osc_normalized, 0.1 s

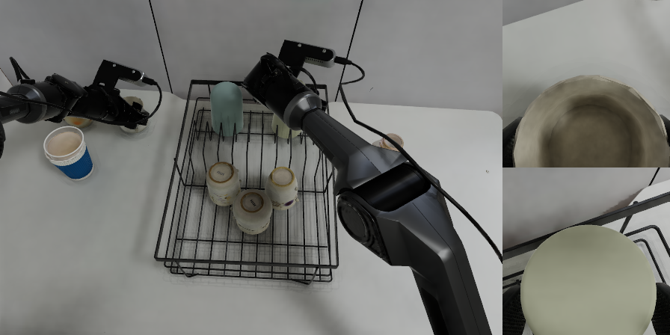R 548 -71 113, 58 -20 -79, -33 -94 0, 70. L 550 280 48, 58 -22 -79, -35 -94 0, 64. Camera 2 -28 686, 55 4 -84, 7 -100 0

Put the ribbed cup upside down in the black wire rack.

[-0.002, -0.006, 0.074, 0.016, -0.008, 0.001, -0.42, -0.006, -0.001, -0.005, 0.000, 0.000, 0.000, -0.02]
